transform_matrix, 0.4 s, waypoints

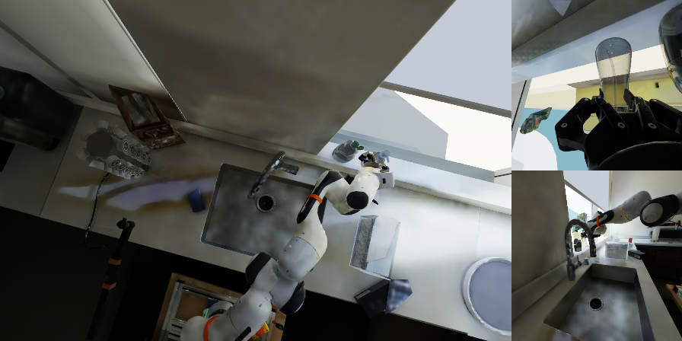R 854 -456 233, 70 -35 -62, 44 90 -1, 45. Camera 449 -28 1356, 19 5 -98, 27 -96 0
matrix: -0.560 0.438 0.703 0.854 0.267 0.899 -0.347 -0.456 -0.784 -0.006 -0.621 0.233; gripper: 0.045

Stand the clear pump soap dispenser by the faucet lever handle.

matrix: -0.542 0.467 0.698 0.810 0.284 0.884 -0.371 -0.439 -0.791 -0.003 -0.612 0.245; gripper: 0.005
